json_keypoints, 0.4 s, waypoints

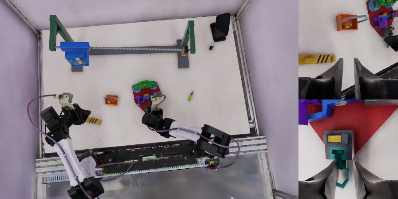R 217 -16 21, 62 19 -76, 6 -98 -20, 28. L 239 292 186, 62 -49 -61, -19 -85 48, 17. Camera 40 21 1391, 19 -3 -98, -10 -99 1
{"right": {"points": [142.3, -39.2, 112.4, 215.6, 7.2, 26.1, 218.3, -39.9, 16.5]}, "left": {"points": [164.9, 350.4, 259.3, 235.8, 276.3, 194.5, 242.9, 307.6, 176.7]}}

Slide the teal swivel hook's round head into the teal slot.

{"right": {"points": [112.0, -47.5, 171.0, 185.9, 0.0, 85.9, 188.7, -46.4, 75.8]}, "left": {"points": [164.9, 350.4, 259.1, 235.8, 275.9, 194.5, 243.0, 307.8, 176.5]}}
